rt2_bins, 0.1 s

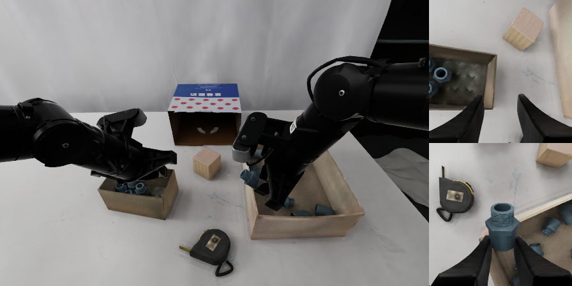R 240 -115 163, 20 30 -93, 93 -36 8, 23. L 279 103 149, 48 -28 -83, -7 -96 28, 34. Camera -33 -29 482, 77 1 -63, 1 -100 -1

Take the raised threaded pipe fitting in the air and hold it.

0 123 137 132 121 112 159 255 117 113 134 120 109 105 167
